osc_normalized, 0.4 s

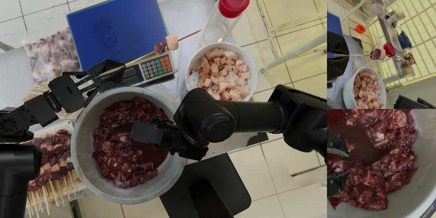R 332 57 74, 32 33 -89, 72 -69 0, 28. L 504 36 287, 14 -92 -36, -91 3 -42, 3. Camera 327 -6 735, 7 -2 -100, -45 -89 -2

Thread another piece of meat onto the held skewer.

[0.074, 0.081, -0.208, 0.000, 0.000, 0.000, 0.43, 0.000, 0.000, 0.000, 0.000, 0.000, 0.000, 1.00]
